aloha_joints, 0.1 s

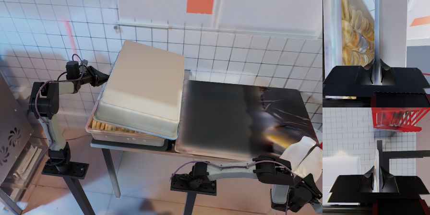R joints -95 154 77 76 -46 90, 102 -858 1, 66 -75 -2, 0 3 -100, 17. L joints 4 99 61 21 43 -64, 461 199 204, 74 -64 -21, 0 -32 95, 15. Camera -557 -222 1081, 69 8 -72, 13 -99 1
[0.065, 1.727, 1.056, 0.370, 0.754, -1.119, 0.17, -1.654, 2.690, 1.347, 1.322, -0.808, 1.576, 0.20]

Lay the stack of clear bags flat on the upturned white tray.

[0.086, 1.759, 1.043, 0.385, 0.768, -1.112, 0.00, -1.656, 2.698, 1.377, 1.292, -0.810, 1.573, 0.00]
